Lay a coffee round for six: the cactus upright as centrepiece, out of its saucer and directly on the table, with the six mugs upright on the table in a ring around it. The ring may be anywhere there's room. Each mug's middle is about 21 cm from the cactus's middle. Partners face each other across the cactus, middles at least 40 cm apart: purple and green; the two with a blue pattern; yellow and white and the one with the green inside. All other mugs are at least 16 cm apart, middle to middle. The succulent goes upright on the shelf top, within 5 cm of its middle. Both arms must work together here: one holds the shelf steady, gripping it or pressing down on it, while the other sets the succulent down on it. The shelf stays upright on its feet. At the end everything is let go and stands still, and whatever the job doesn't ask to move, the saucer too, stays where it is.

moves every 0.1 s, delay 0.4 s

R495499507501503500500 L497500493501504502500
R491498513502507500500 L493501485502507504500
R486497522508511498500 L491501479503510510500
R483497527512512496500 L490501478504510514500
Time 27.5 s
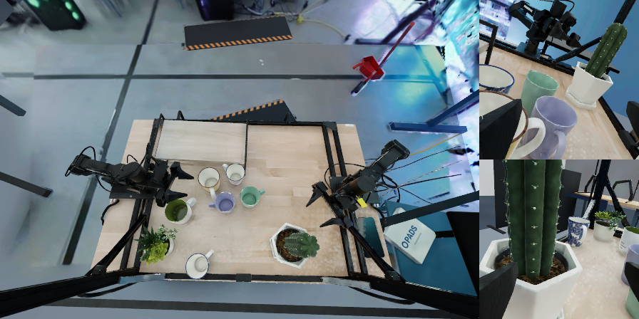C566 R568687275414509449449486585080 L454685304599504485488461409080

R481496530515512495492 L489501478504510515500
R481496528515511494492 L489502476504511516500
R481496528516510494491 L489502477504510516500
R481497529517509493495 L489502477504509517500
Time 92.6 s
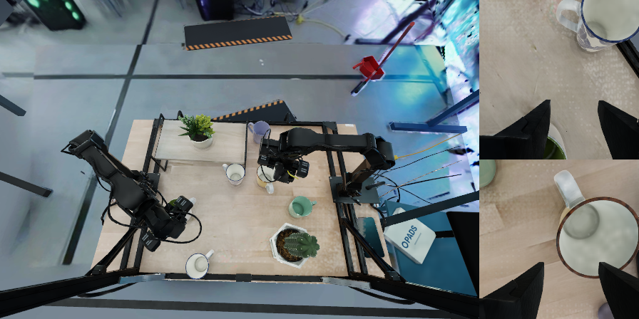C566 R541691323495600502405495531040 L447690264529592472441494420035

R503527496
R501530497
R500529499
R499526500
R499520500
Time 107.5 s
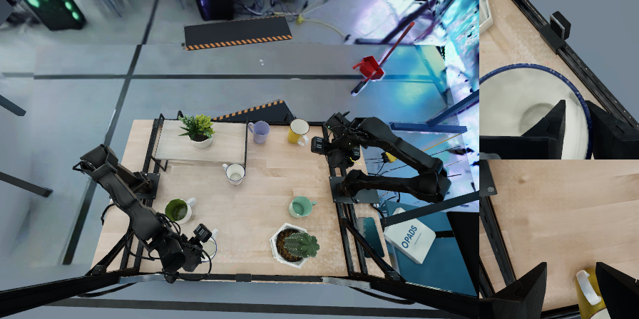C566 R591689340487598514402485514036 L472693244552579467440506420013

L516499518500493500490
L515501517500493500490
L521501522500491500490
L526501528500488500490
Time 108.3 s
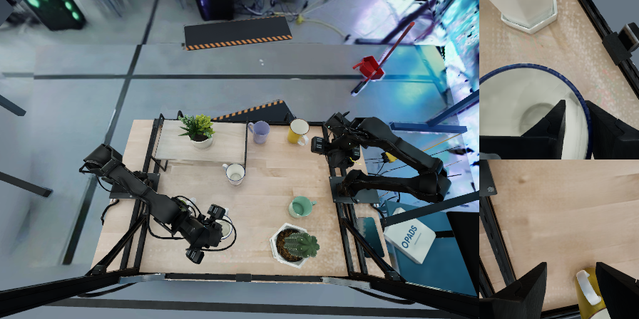C566 R591689340487598514402485514036 L487693261559579481461506408013

L517501518500493500490
L516501517500493500490
L520502522500491500490
L525502529499488500490
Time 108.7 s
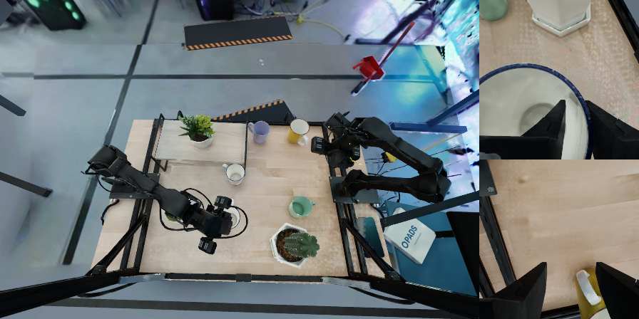C566 R591689340487598514402485514036 L495694269560579488472507404013

L516501518500492500490
L516501518500493500490
L521502522500491500490
L526503529500489500490
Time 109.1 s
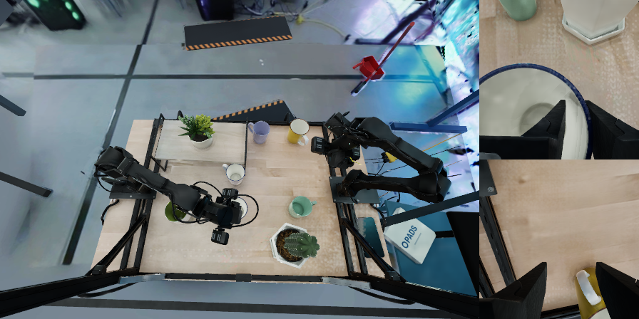C566 R591689340487598514402485514036 L503695278562579495484506401013

L516501518500493500490
L515502517500493499490
L520503522500491500490
L525504529500488500490
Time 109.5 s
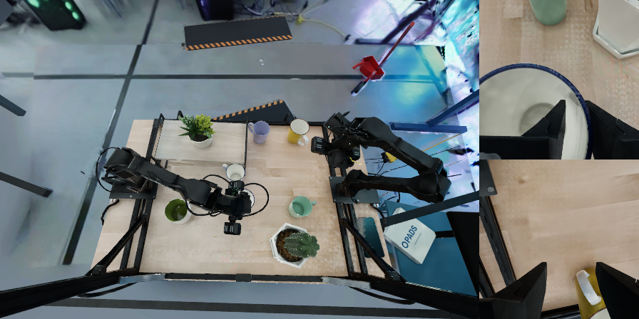C566 R591689340487598514402485514036 L511696286562579503496507400013

L516501518500492500490
L516504516500493500490
L520506522500491500490
L524508529500489500490
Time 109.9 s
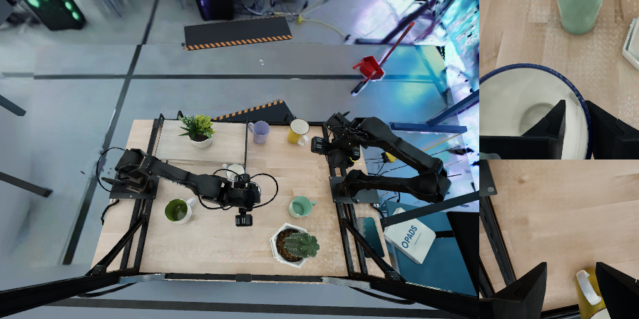C566 R591689340487598514402485514036 L519697295561579511508507401013

L515504518500493499490
L515507516500493500490
L519512520500491500490
L519511522500491500490
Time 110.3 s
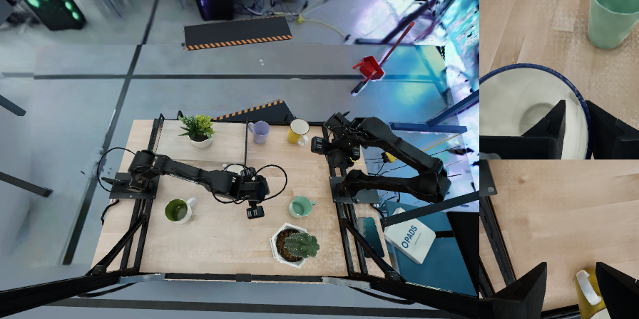C566 R591689340487598514402485514036 L527700304559579518520507402013

L514514518500493500490
L511514511500495500490
L509514509499496500490
L506510506
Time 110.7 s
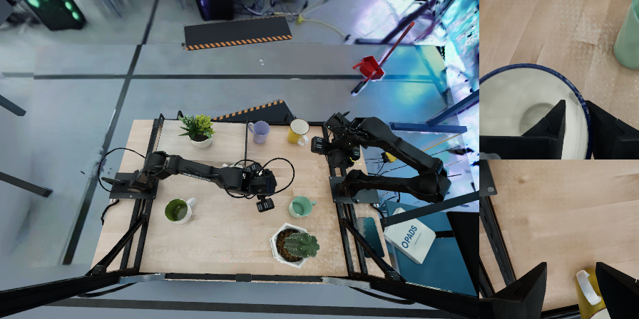C566 R591689340487598514402485514036 L533704311557579525531507405013

L503508503500499500490
L501508502
L501509501
L501507501
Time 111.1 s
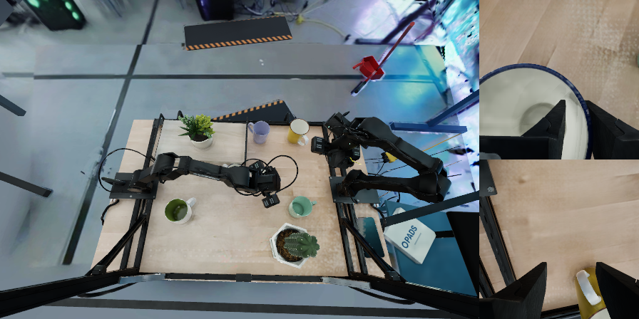C566 R591689340487598514402485514036 L537710315555579527536507407013

L500506500
L500504500
L500504500
L500504500
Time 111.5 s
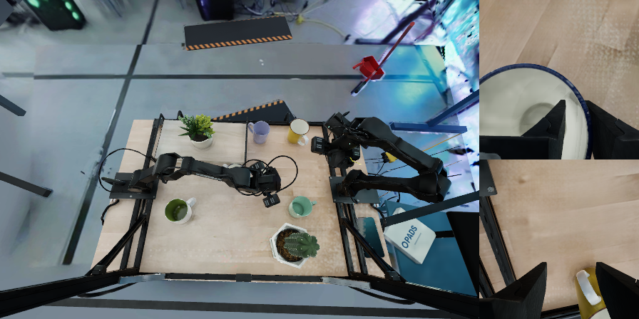C566 R591689340487598514402485514036 L537713315555579528537507407013

L500505500
L499506500
L499505500500499500523
L499505500500499501523
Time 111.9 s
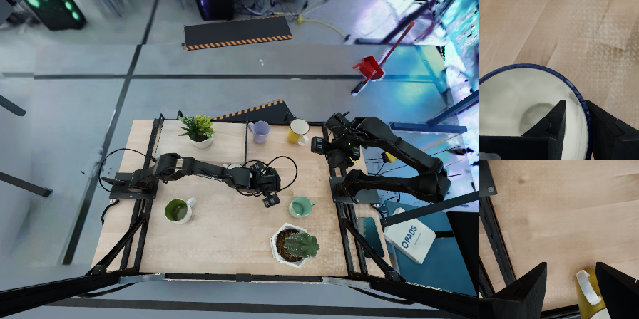C566 R591689340487598514402485514036 L537714315555579528537507407013

L498504499500500501520
L499502500
L499503500
hold
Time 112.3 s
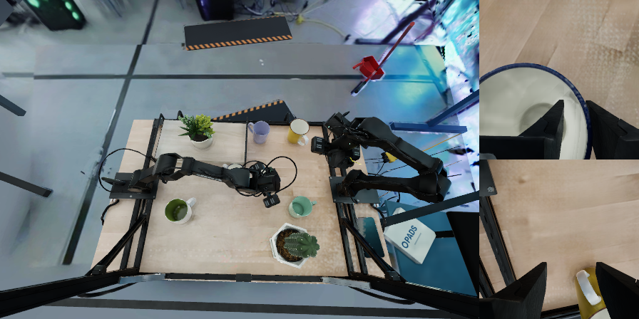C566 R591689340487598514402485514036 L538714315556578528537507408032

L499502500
L499502500
L499502500
L499502500
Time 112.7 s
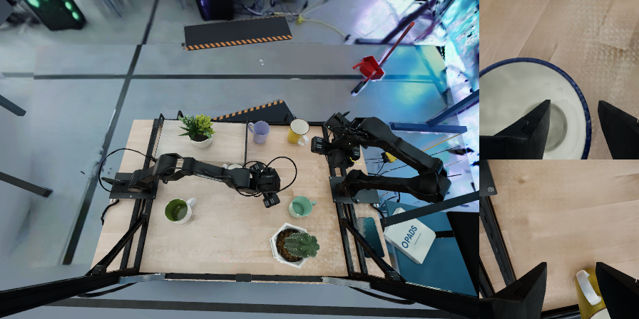C566 R591689340487598514402485514036 L537715315555578528537507408036

L499503500
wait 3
L494495497
L490488494
L482480492
L477476490499501500500
L482482493
L479489493498501500500
L471492492497502500500
L465491491496503500500
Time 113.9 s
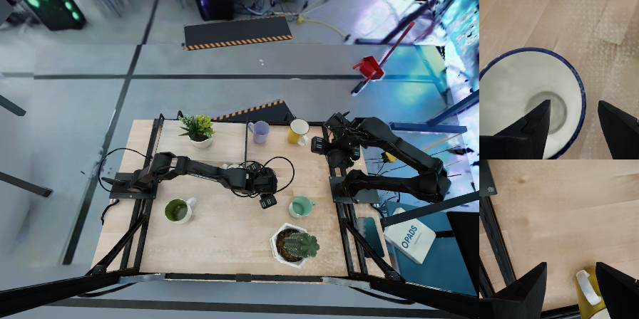C566 R591689340487598514402485514036 L531708313555579528537507407036

L465491489495503500500
L465493490495503500500
L465494490496503500500
L477495494497502500500
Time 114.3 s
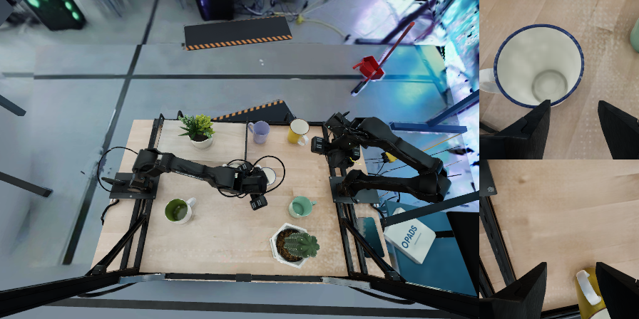C566 R591689340487598514402485514036 L520703309556580523534504406036

R495500498499500501500 L476496494497502500500
R489500497498500501500 L470496492496503500500
R487501496497500501500 L464495491496503500500
R491501498 L476497494497502501500
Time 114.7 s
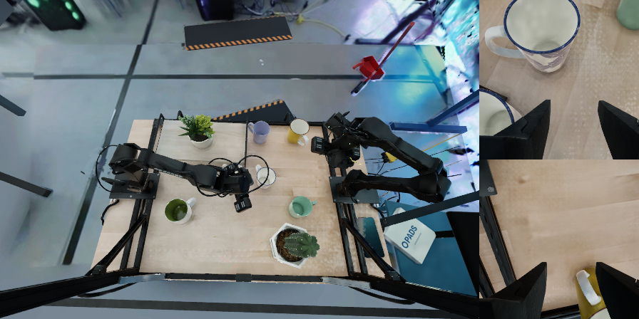C566 R591689340487598514402485514036 L508700306556581517530498405036

R486502496497501501500 L476497494497502501500
R478502493495501501500 L470496493496502500500
R473502491493501502500 L464496491495503500500
R482501494495501501500 L476498494496502501500
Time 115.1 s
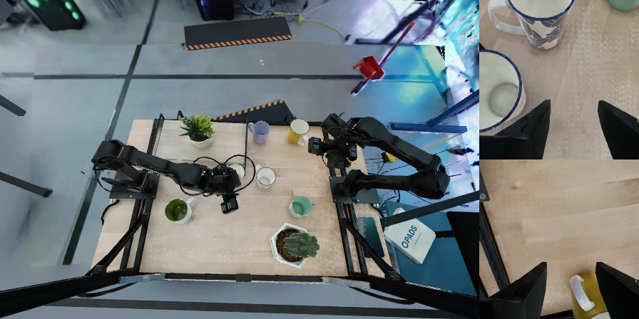C566 R587690338486598511402485514036 L496699303557582511527494404036

R479502493494502500505 L476498494496502501500
R471502490493502500505 L470496492496503501500
R465503488491503500500 L464496490495504501500
R476502492494502500500 L476497494497502501500
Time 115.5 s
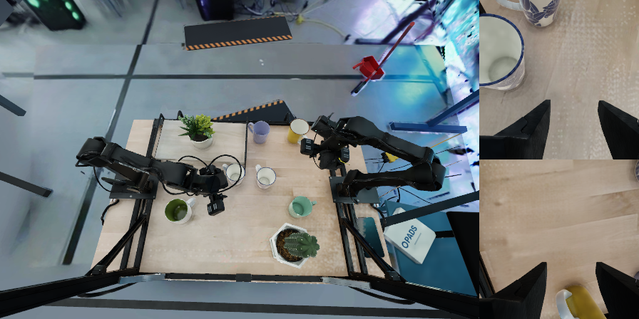C566 R579690336484599504403484517036 L485697300556583504524489404036

R477503492495502499500 L476497494496502501500
R471502491494502499500 L470497492495503501500
R465503489492503499500 L464496491494504501500
R477502493494502500500 L475497494496503501500
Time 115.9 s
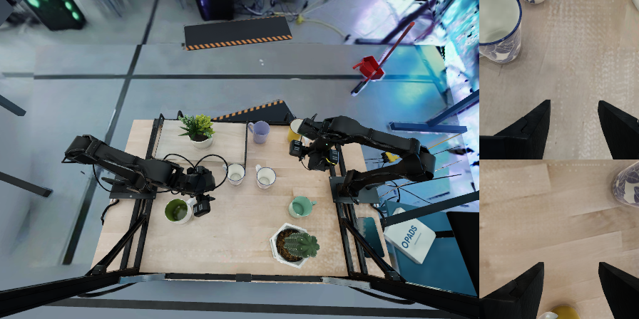C566 R568692332485599495403486522041 L473695297555584497520484403036

R480502493495502499500 L475497494496503501500
R477502492494502498500 L470497492495504502500
R471502490494502498500 L464497490494504502500
R481502494496502499500 L477497493496502501500
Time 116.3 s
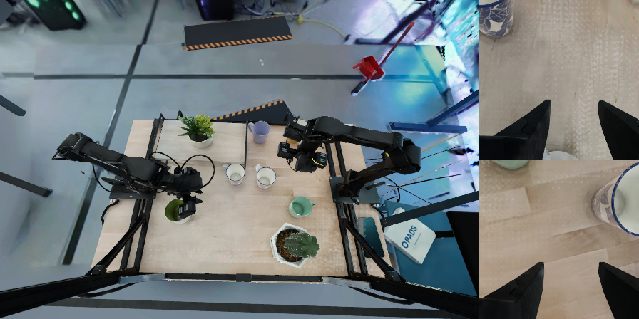C566 R557693328486598488404490525041 L462694295553584490517478404036

R485501496497502499500 L479497495496502502500
R484501495497501499500 L477497495496503502500
R483502494497501499500 L476498494496503502500
R487501496 L481498495496503502500
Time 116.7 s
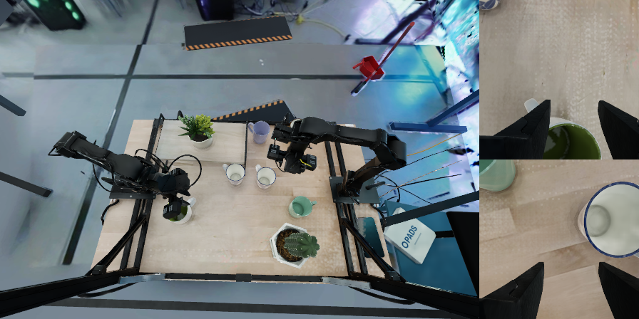C566 R548694325488598481404494528041 L450692292551584482513471405036

R493501498 L485498497497502502500
R498500500 L488498497
L490499497498501501500
L492499498
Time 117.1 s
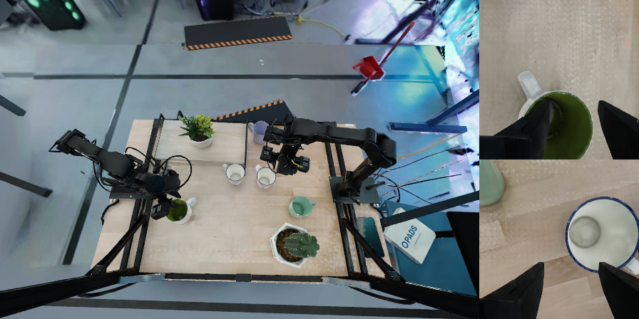C566 R542694324489597478405496530041 L442691290548584476511467406036

L494499499
L494499499499501501500
L495498499
L495499499
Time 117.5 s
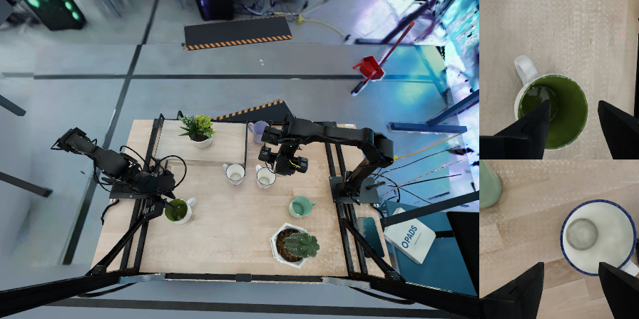C566 R541694324489597478405496530041 L438690289546584472509464407036

L495499498499501500500
L497499500
hold
hold
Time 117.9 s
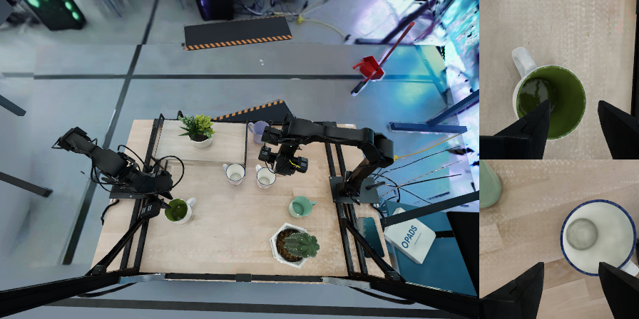C566 R541694324489597478405496530041 L435690288545584471508464407036

hold
hold
R499509496
R499518493
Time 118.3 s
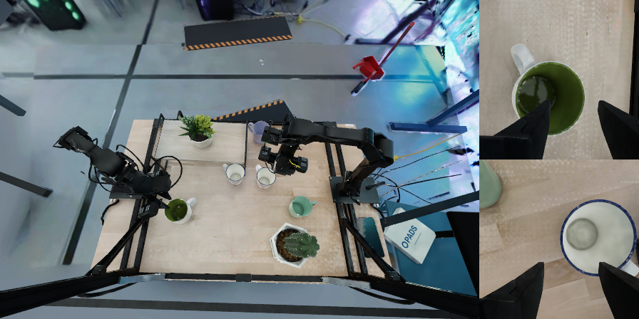C566 R541694324489597478405496530041 L435690288546584471508463407036

R498526490
R497530490
R496529492
R497527493
R498521496
R498515497
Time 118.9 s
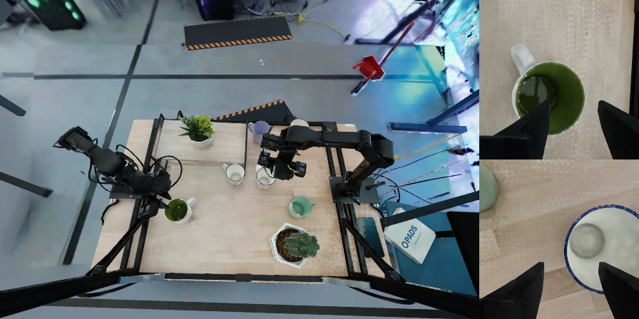C566 R541704320489597478405496530041 L435690288546584471508463407036

R499507498500500499460
R500503499500500499460
R500500500500500500473
R499500500500500500493
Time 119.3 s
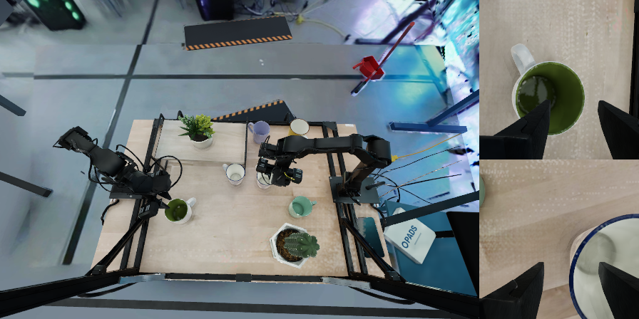C566 R540713318489597478405496530041 L435690288546584471508463407036

R500501500500500500494
R500500500500500500494
R500501500500500500494
R500495500
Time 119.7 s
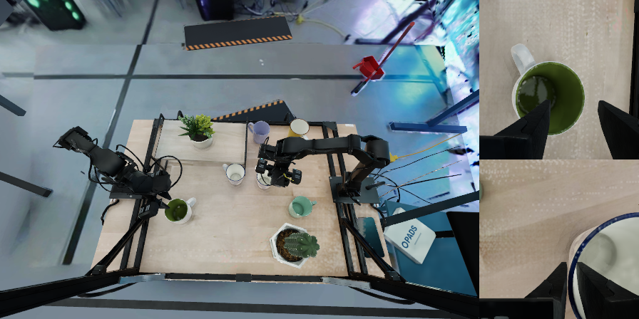C566 R540713318490597478405496530007 L435690288546584471508463407036

R500491500
R500484499
R499478500
R498476500
R499476500
R500485500
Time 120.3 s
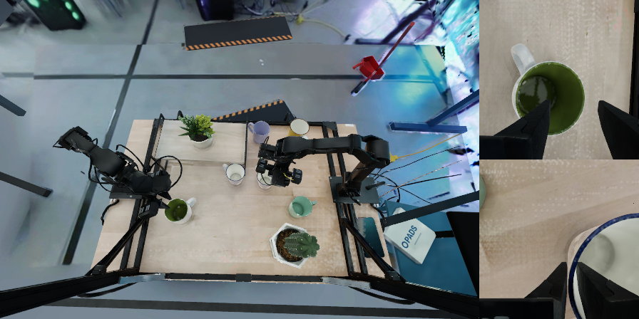C566 R540711318491597478405497530007 L435690288546584471508463407036

R499494500
hold
hold
hold
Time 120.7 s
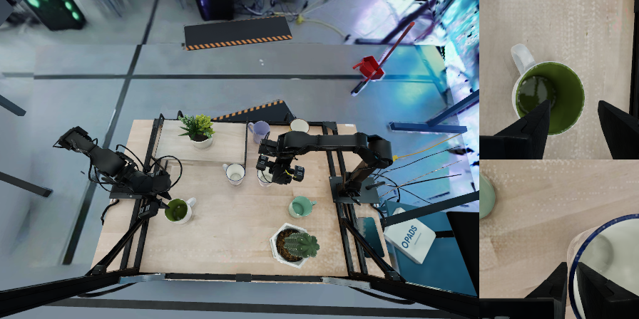C566 R540702318490597478405497530007 L435690288546584471508463407036

hold
R506493502
R512487504
R524488507
R531493509
R525497507
R526500507
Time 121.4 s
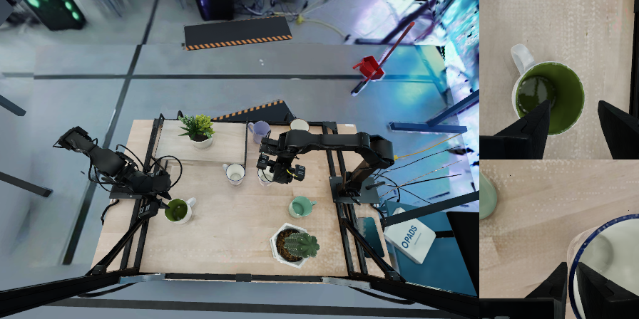C566 R542700319489597479405496530007 L435690288546584471508463407036

R531502508
R536503511
R522501507
R522502506
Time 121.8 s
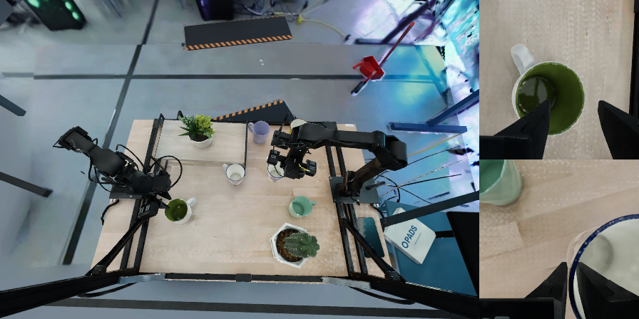C566 R553698322489597478405496530007 L435690288546584471508463407036

R528503507
R536505510
R522503506
R522502506
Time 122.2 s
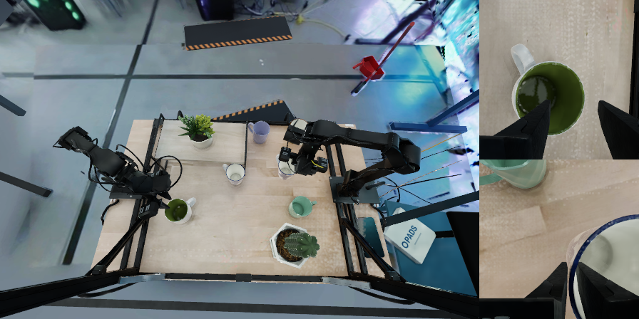C566 R563698325489597478405496530007 L435690288546584471508463407036

R528503508
R535505511
R522503506
R521503506
